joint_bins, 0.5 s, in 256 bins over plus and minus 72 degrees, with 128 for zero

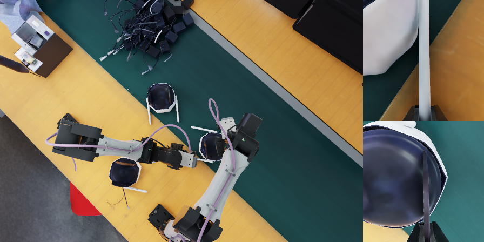R joints 10 118 104 -76 1 -44, 390 -213 136, 0 -1 -100, 81 -59 1, 3. L joints -60 119 60 12 -3 -2, 254 -142 23, 39 -57 -72, -84 -55 -2, 7. Camera 277 -105 983, 7 10 -99, 68 -73 -2

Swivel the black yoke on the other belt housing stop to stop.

128 112 106 134 128 233 0 128 128 128 127 127 129 12
